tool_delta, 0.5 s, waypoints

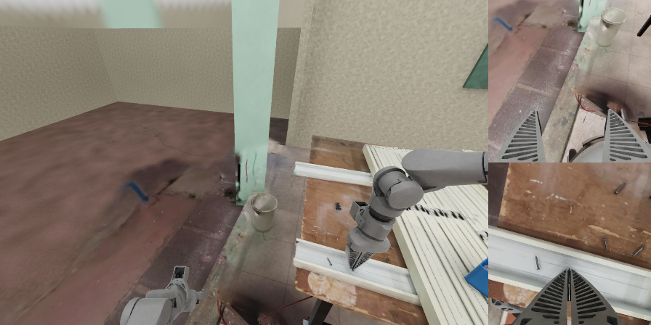R 358 631 361, 0 100 0, 100 0 -5, 2. L -206 858 372, 0 87 49, 100 -1 1, 119. Base. Camera 671, 0 54 84, 100 0 0

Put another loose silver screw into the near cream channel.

R501500504500500500512 L500500500500500500500 B500500500
